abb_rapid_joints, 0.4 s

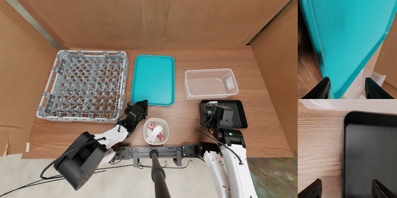R joints -6 41 28 -48 4 -10, 195 -295 105, 50 -16 -85, -2 -98 17, 53. L joints -38 83 17 33 -8 -109, 289 58 66, 73 -40 -56, 60 -4 80, 39. Camera 70 36 790, 33 0 -95, -2 -100 -1
T_ROB_R: MoveAbsJ [-6.3,41.5,28.0,-48.0,3.8,-9.7], vmax, fine, tool0;
T_ROB_R: g_MoveTo 53.2;
T_ROB_L: MoveAbsJ [-37.8,83.5,17.2,32.8,-8.2,-108.8], vmax, fine, tool0;
T_ROB_L: g_MoveTo 38.6;

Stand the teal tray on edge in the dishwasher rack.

T_ROB_R: g_MoveTo 52.3;
T_ROB_L: MoveAbsJ [-35.1,98.2,15.7,47.8,-4.7,-106.4], vmax, fine, tool0;
T_ROB_L: g_MoveTo 40.0;
